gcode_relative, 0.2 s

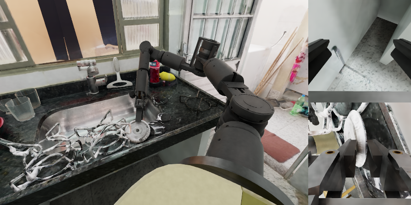R 402 -417 53, -32 63 -70, 33 -62 -71, 15. L 602 416 -353, 74 2 -67, 1 -100 -2, 78. Base. Head -57 32. Camera 87 -43 438, 46 -71 -53, -84 -54 0

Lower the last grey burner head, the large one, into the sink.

T1 G91 G1 X-1.8 Y-3.3 Z25.1 A-0.3 B0.3 C-0.2 S0.0
